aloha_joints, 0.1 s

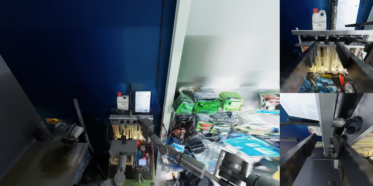R joints 136 -87 -143 -36 77 -19 48, 728 24 341, 85 53 1, 1 0 -100, 36. L joints 68 96 -36 -48 85 65 -108, 630 109 317, 100 -2 0, -2 -100 0, 40. Torso joints 442. Base. Camera 55 -1 1031, 83 1 -55, 0 -100 -1
[1.184, 1.669, -0.627, -0.845, 1.487, 1.134, -1.886, 0.41, 2.370, -1.511, -2.491, -0.627, 1.338, -0.340, 0.840, 0.38, 0.442, 0.000, 0.000, 0.000]

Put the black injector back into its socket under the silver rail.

[1.184, 1.669, -0.627, -0.845, 1.487, 1.134, -1.886, 0.42, 2.285, -1.478, -2.411, -0.748, 1.358, -0.319, 0.727, 0.37, 0.442, 0.000, 0.000, 0.001]
